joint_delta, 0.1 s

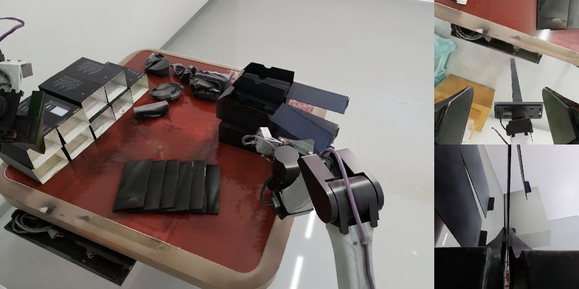R joints 18 130 59 72 38 -75, 529 -274 107, 94 -34 2, -11 -26 96, 2. L joints 11 85 110 -87 6 11, 275 354 311, 47 -1 -88, -1 -100 0, 87. Camera -153 -63 772, 70 5 -71, 7 -100 0

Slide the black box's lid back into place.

R491496498498484500498 L500500500500500500501
